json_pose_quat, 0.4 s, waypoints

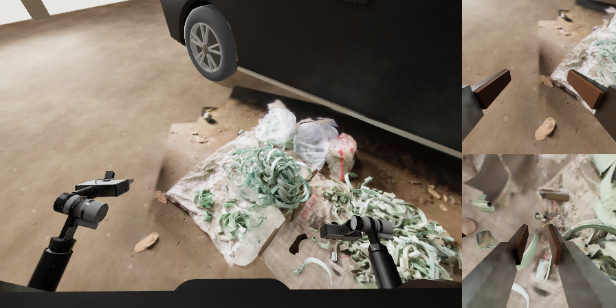R 479 -483 33, 16 -9 -98, -13 -99 7, 25. L 619 464 334, 72 0 -69, 1 -100 0, 74. Base. Camera 134 -1 1038, 67 0 -74, -1 -100 -1
{"right": {"position": [0.479, -0.483, 0.033], "rotation": [0.039, 0.994, -0.065, 0.085], "gripper": 0.025}, "left": {"position": [0.619, 0.464, 0.334], "rotation": [0.000, 0.920, 0.005, 0.393], "gripper": 0.074}, "base": [0.000, 0.000, 0.000]}

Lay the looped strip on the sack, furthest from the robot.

{"right": {"position": [0.462, -0.517, 0.089], "rotation": [0.047, 0.988, -0.123, 0.084], "gripper": 0.066}, "left": {"position": [0.619, 0.464, 0.333]}}
